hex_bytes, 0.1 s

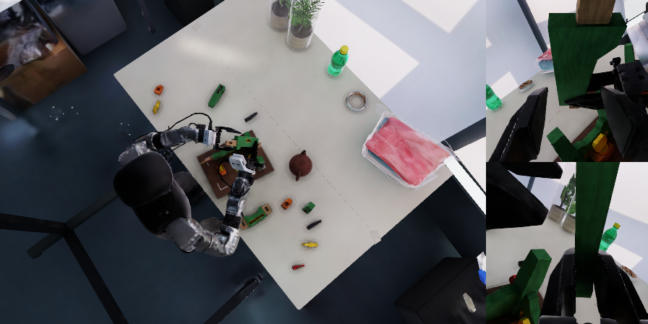R 29 1108 365, 26 -12 96, 84 -47 -28, 14. L -27 1068 359, 99 -2 -15, -13 34 -93, 48. Camera 1257, -1 97 26, 100 1 0

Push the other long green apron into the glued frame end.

800800800800800800FFF7FC8007E7800800800670
